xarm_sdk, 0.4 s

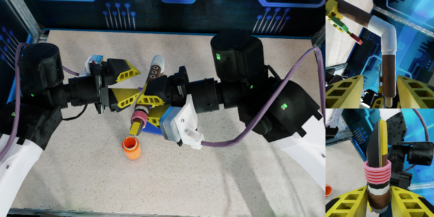R 236 72 402, -8 95 -31, 46 31 83, 28. L 316 103 355, 36 -90 -24, 45 -6 89, 44. Camera 34 34 826, 43 1 -90, 4 -100 1
right.set_servo_cartesian([235.6, 71.5, 402.3, 110.4, -27.2, 175.1])
right.set_gripper_position(252)
left.set_servo_cartesian([315.6, 102.5, 354.6, 105.4, 22.8, 27.9])
left.set_gripper_position(403)

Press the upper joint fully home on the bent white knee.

right.set_servo_cartesian([241.3, 65.7, 406.8, 110.4, -27.1, 175.1])
right.set_gripper_position(0)
left.set_servo_cartesian([319.8, 96.5, 364.2, 104.4, 22.5, 27.0])
left.set_gripper_position(392)
